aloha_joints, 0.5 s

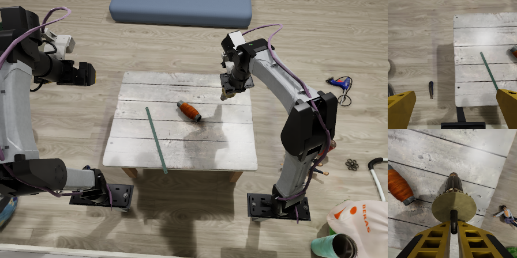R joints 27 110 101 -68 2 10, 370 -128 462, 21 7 -97, 29 -96 0, 7. L joints 14 77 98 -84 7 11, 271 354 613, 46 -1 -89, 2 -100 2, 94. Camera -138 -19 1137, 45 2 -89, 6 -100 1
[0.237, 1.346, 1.708, -1.470, 0.122, 0.186, 1.00, 0.474, 1.911, 1.755, -1.190, 0.043, 0.177, 0.08]

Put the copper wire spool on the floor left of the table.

[0.044, 1.383, 1.546, -1.312, 0.090, 0.474, 0.85, 0.243, 1.773, 1.604, -1.199, 0.056, -0.027, 0.00]
